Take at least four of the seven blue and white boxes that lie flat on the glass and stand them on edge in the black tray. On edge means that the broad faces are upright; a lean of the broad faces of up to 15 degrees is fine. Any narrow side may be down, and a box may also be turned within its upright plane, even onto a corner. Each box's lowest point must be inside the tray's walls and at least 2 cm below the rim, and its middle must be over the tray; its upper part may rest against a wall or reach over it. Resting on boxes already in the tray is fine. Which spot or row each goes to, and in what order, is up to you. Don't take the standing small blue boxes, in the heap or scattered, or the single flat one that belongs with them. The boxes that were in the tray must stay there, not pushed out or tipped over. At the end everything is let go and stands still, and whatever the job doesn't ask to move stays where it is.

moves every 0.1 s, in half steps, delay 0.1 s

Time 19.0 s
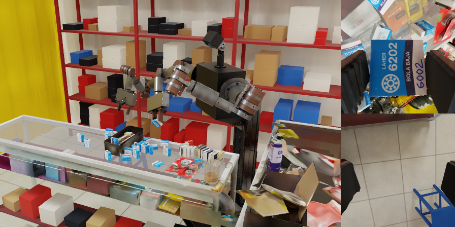C520 R414694803477597490416486552072e450677862 L479662674497579439563454438046e509587650

hold
hold
L486504497499498504500e497506501
L450514493498494516500e492520504
L407524482498488531500e485538505
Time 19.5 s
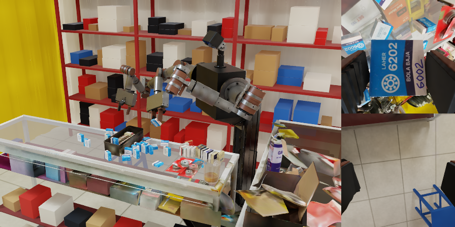C520 R414694803477597490416486552072e450677862 L475662674495578438566456439046e509588651

L377528470494484540500e483554507
L360528457492484548500e480564510
L361522449489486551500e482568509
L376512444485488548500e486566510
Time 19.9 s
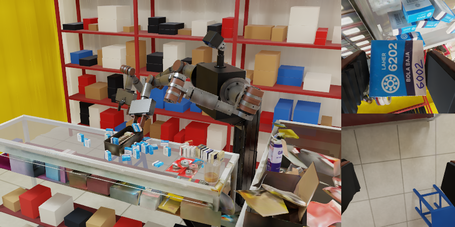C520 R414694803477597490416486552072e450677862 L448666666477570433583479449046e505599652

L396504447485492543500e490560509
L423498458486494533500e494548506
L459498477492496518500e497530508
L486500491497500508500e499512502
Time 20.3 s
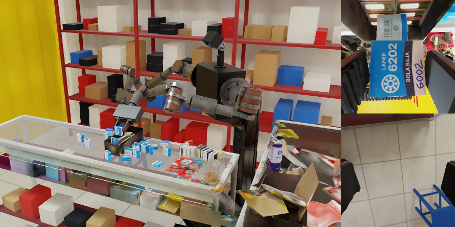C520 R414694803477597490416486552072e450677862 L427667656463554425589499455046e503610654

hold
hold
hold
hold
